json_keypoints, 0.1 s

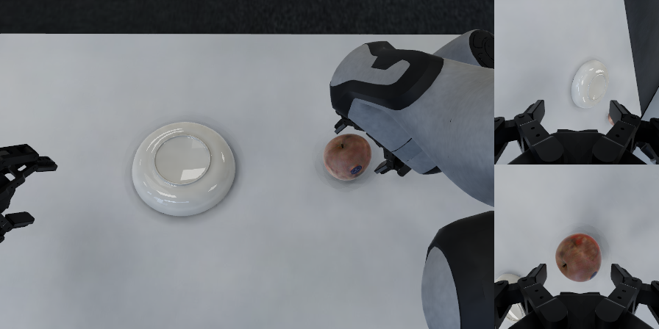R 590 -140 83, 12 32 -94, -56 -76 -33, 85. L 430 332 167, 49 -45 -75, 64 -40 66, 85. Camera 81 3 962, 47 4 -88, 9 -100 0
{"right": {"points": [575.8, -178.0, 196.3, 619.3, -99.9, 100.6, 560.5, -179.8, 66.3]}, "left": {"points": [372.0, 386.3, 256.7, 463.7, 310.9, 201.5, 396.8, 352.9, 132.5]}}

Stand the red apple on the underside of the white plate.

{"right": {"points": [578.5, -176.9, 188.5, 622.2, -98.8, 93.0, 563.6, -178.3, 58.5]}, "left": {"points": [372.0, 386.2, 256.7, 463.7, 310.8, 201.5, 396.8, 352.8, 132.5]}}
